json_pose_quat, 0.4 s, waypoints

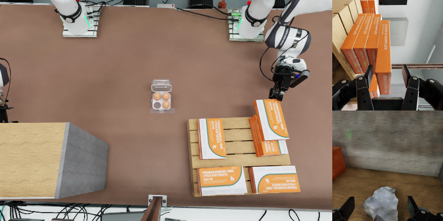R 796 -596 254, 91 21 -35, 23 -97 1, 88. L 541 528 198, 94 -35 1, -1 -1 100, 57. Camera 876 35 1040, -32 0 -95, -2 100 0
{"right": {"position": [0.796, -0.596, 0.254], "rotation": [0.062, -0.814, -0.100, -0.569], "gripper": 0.088}, "left": {"position": [0.541, 0.528, 0.198], "rotation": [0.581, 0.581, 0.399, 0.406], "gripper": 0.057}}

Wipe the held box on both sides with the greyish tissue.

{"right": {"position": [0.820, -0.595, 0.239], "rotation": [0.064, -0.822, -0.090, -0.558]}, "left": {"position": [0.557, 0.526, 0.190], "rotation": [0.582, 0.580, 0.405, 0.401]}}
